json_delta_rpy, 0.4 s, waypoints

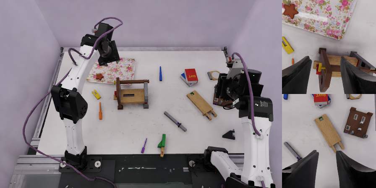R 245 -318 292, 80 1 -60, 1 -100 0, 30. L 455 169 226, 56 -2 -83, 22 -96 17, 52. Camera -189 24 952, 53 -1 -85, 0 -100 0

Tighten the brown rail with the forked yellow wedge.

{"right": {"position": {"x": 0.2, "y": 0.0, "z": 0.2}, "rotation": {"roll": 0.0, "pitch": -0.1, "yaw": 0.0}}, "left": {"position": {"x": -21.5, "y": 46.2, "z": -61.2}, "rotation": {"roll": -0.4, "pitch": 12.5, "yaw": 11.2}}}
